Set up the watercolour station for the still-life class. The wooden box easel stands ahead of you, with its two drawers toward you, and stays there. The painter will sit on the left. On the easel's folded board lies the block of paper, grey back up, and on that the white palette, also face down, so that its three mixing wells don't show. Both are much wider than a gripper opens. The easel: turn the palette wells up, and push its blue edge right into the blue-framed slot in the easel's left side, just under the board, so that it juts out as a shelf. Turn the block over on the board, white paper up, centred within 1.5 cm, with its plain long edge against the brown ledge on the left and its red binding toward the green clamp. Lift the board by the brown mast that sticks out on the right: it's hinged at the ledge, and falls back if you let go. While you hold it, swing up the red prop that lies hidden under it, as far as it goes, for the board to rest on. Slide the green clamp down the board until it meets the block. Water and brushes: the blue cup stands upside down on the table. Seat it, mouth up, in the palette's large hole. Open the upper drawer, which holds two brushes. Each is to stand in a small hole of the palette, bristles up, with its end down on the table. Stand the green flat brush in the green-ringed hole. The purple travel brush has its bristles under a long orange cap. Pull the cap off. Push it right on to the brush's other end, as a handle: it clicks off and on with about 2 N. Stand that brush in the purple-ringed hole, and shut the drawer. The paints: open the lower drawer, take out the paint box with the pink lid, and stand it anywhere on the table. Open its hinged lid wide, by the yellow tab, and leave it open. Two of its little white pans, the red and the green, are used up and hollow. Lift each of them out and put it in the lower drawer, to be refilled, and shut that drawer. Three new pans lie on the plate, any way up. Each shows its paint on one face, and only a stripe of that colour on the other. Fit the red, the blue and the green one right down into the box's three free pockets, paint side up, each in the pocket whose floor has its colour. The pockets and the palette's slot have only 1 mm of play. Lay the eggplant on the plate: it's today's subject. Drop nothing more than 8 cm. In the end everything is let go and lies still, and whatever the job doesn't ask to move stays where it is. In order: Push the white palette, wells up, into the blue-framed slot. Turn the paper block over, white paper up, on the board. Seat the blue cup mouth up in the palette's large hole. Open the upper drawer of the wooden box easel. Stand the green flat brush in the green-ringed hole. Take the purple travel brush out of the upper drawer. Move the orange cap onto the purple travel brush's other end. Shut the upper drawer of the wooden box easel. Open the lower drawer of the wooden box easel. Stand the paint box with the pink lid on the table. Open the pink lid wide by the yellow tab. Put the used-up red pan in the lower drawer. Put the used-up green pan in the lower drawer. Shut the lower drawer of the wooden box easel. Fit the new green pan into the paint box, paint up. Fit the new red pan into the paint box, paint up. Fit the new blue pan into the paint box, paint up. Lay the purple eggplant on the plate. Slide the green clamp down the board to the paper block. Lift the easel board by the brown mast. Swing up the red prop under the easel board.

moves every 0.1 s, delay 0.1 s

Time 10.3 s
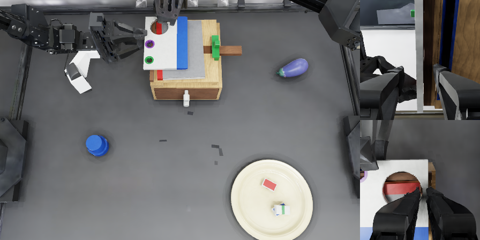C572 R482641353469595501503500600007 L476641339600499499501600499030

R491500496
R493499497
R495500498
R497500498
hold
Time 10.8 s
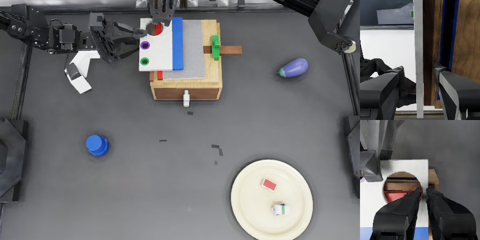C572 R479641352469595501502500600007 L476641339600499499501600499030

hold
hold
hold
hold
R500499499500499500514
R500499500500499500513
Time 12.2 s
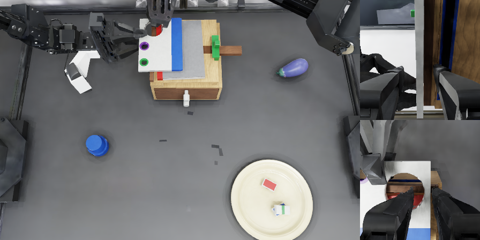C572 R478640351469595500501500600019 L476641339600499499501600499030

R499475502
R505487487500500494506
R511497476500501488506
R512499469500500486500
R505496476500499491500
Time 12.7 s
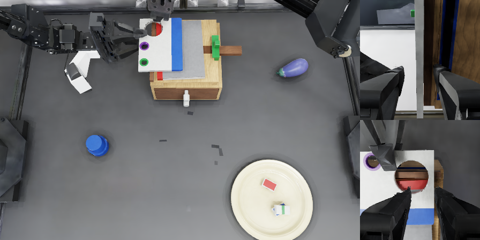C572 R481634348476597501503499600024 L476641339600499499501600499030

R505494480500499493505 L500500500500500500470
R507494485501500493505 L500499500500500500470
R507496486501501493500 L500499500500500500484
R505495485501500494500 L500500500500500500494
R503495486500499495500 L500500500500500500494
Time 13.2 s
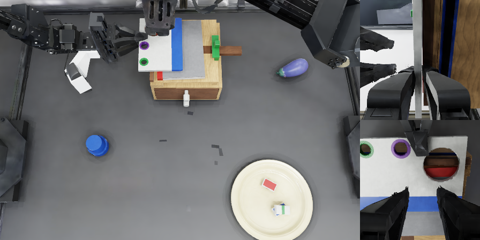C572 R484633340490599501502499600029 L476641339600499499501600499007

R503495489500499496500 L500500499500500500494
R503498491500500496500
R503500491501500496500
R503501489501500496500
R502500492500500497500
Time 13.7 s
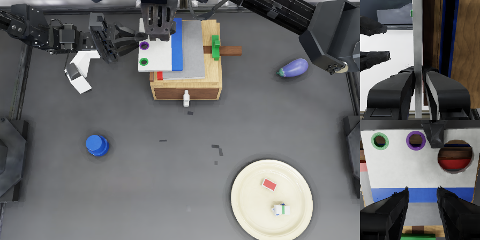C572 R485632336495600501502499600029 L476641339600499499501600499007

R502500494
R501499497
R500500498
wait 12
L489493495
L479485489
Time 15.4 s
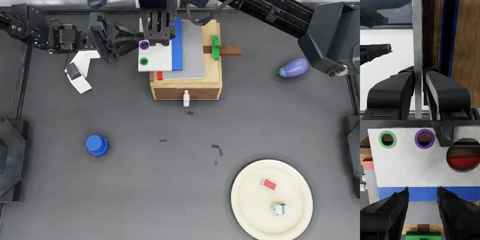C572 R485632335497600501502499600029 L476640339600500499500600499007

L468484487
L461488488
L466493491
L465496492
L463497491
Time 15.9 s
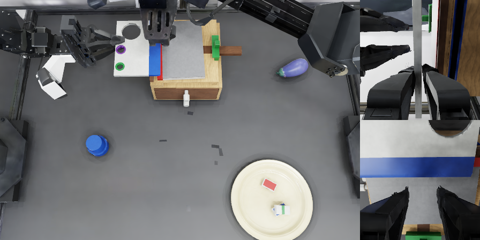C572 R485632335497600501502499600029 L464635334600499499501600500007

L470499494
L483500498478500500494
L494501498455501500494
L498501498441501501494
L499501499439501501494
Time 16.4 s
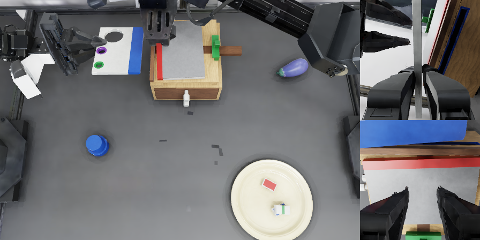C572 R485632335497600501502499600029 L455635332600499499501590456007

L498501500440500501494
L498502500440500501494
L498502500439500501494
L499501501440500501494
L499501501440500501494
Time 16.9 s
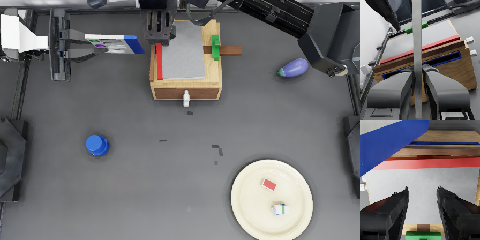C572 R485632335497600501502499600029 L455635332600499499499513401007

L499501502440500501494
L499501501440501501494
L498501501441501501494
L498502501441500501494
L499502502441500501494
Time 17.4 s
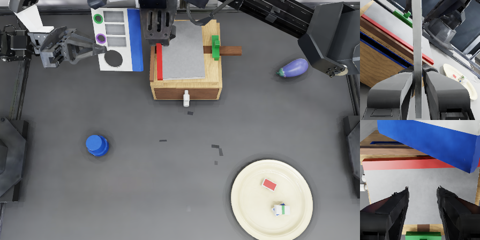C572 R485632335497600501502499600029 L455635331600499499499424435007

L499502503441500501494
L499502502442500501494
L498513501463497501494
L498523500485495501494
L498527498495494502494
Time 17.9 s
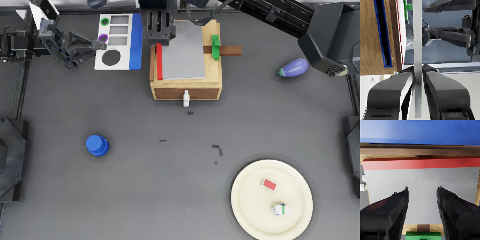C572 R485632335497600501502499600029 L455638332600500502500400501007

L499524497498495501494
L499521497499497501494
L499517497499497501494
L499514497
L499511497
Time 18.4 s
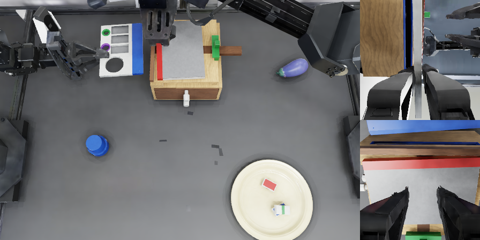C572 R485632335497600501502499600029 L454645331600501508501400505007

L502509499502499500494
L504507500503499500494
L506506502504499500494
L506505502504499500494
L504504502503500500494
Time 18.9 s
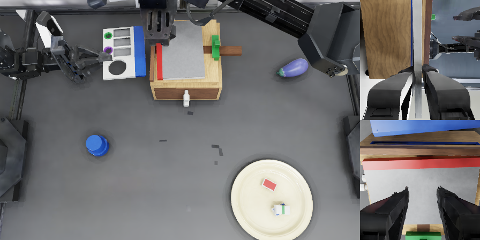C572 R485632335497600501502499600029 L456648331599501510501400503007

L502503502
L501502502
L501502502
L501503501
L501502501
L500502500
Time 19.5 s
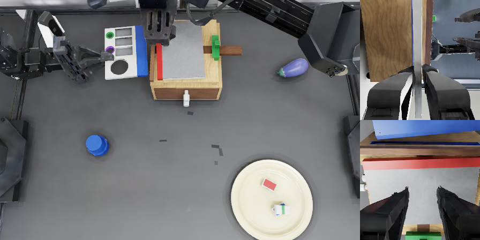C572 R485632335497600501502499600029 L456648332599501510501400502007

hold
hold
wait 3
L501498499
L502496497
L503496497500499501494
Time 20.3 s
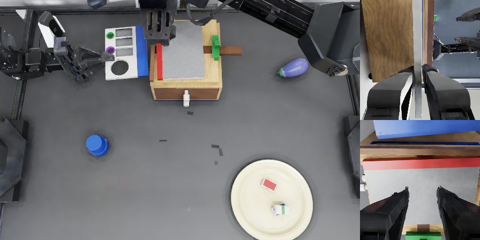C572 R485632335497600501502499600029 L456648332599501510501400501007

L503496497
L505498499
L505500500
L504501500
L504501497
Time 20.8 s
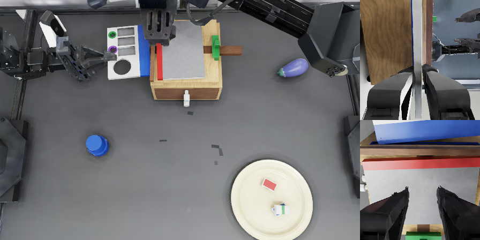C572 R485632335497600501502499600029 L458648332599501511501400500007

L504501494498500501494
L505501493
L505501492
L504500492
L503500493
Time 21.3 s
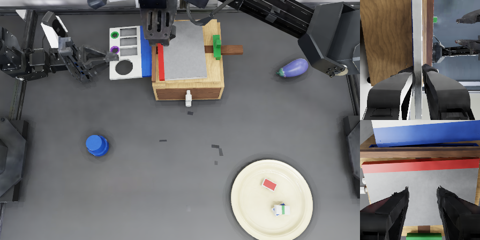C572 R485632335497600501502499600029 L459648332599502512502400501007

L502500493
L502500493
L502500493
L502500493
L502500494
L502500495
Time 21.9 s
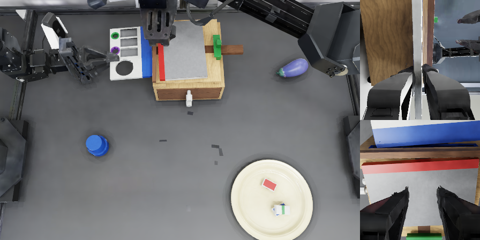C572 R485632335497600501502499600029 L459648331599502512502400501007

L500499498
L498498501
L499498502
L499498502
L499499502
L499499502
L499499502
hold
L497498499
L495498498
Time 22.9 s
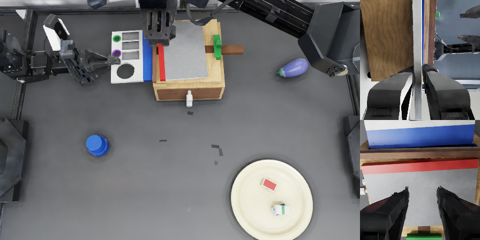C572 R485632335497600501502499600029 L460648329599503510503400502007

L492499498
L493501499
L495503503501495501494
L498503507501492502494
L499504505501494502494
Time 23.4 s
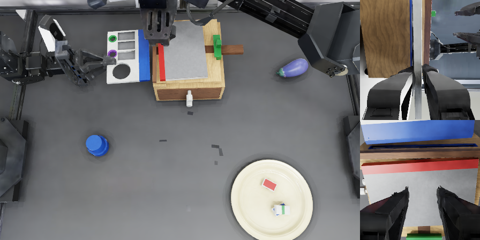C572 R485632335497600501502499600029 L457647330599502514501400502007

L500504502501497502494
L500504501
L500504501
L500504500
L500504500
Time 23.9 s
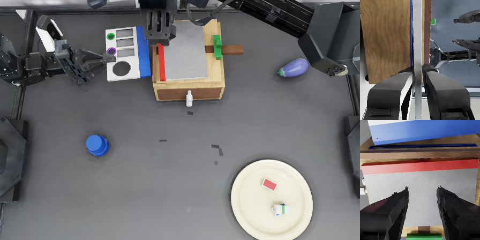C572 R485632335497600501502499600029 L457647330599502517502400502007

L500504499
L500503500
L500502500
hold
hold
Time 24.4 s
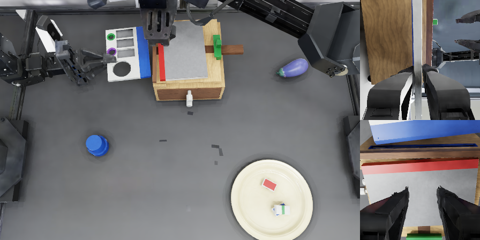C572 R485632335497600501502499600029 L457648330598503517503400501007

hold
L502501500
L505501501
L507500501
L507500501
L506500499
L504500497499499500494
L503500498
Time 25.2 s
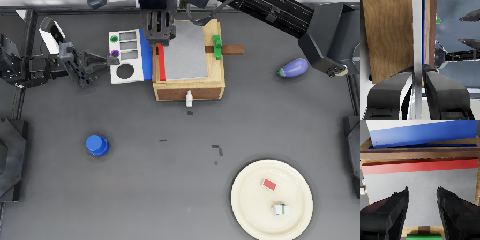C572 R485632335497600501502499600029 L460648329598504517504400502007

L503499498
L503499497
L502499497
L501499498
hold
